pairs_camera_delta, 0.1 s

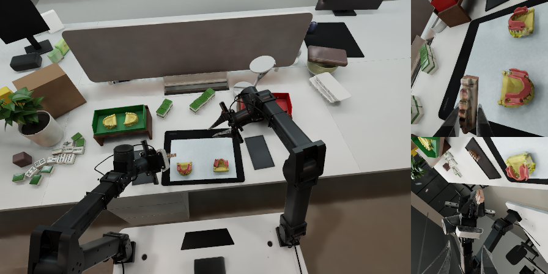R 31 -20 796, -87 41 27, 48 85 23, 31. L -157 79 846, 67 -22 71, 28 96 3, 16. Camera 887, -2 -54 -84

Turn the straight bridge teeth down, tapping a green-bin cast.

R: position x=+0 y=+0 z=+0 rotation rx=+0.0 ry=+0.0 rz=-0.1 grip=-1 | L: position x=+28 y=-22 z=-11 rotation rx=+9.6 ry=+4.3 rz=-5.9 grip=-5
